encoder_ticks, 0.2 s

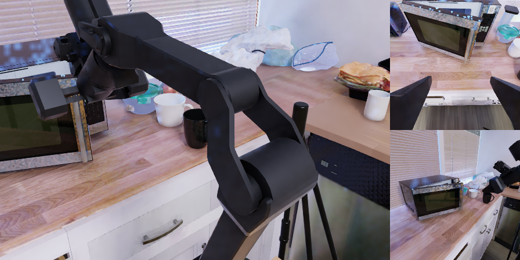R joints 0 70 75 -43 1 1, 356 -3 285, 78 -2 -62, -2 -100 1, 86. Camera -231 218 541, 68 -56 -47, -63 -77 0
2047,2843,2896,1558,2061,2055,86

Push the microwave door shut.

2049,2851,2899,1564,2063,2056,86
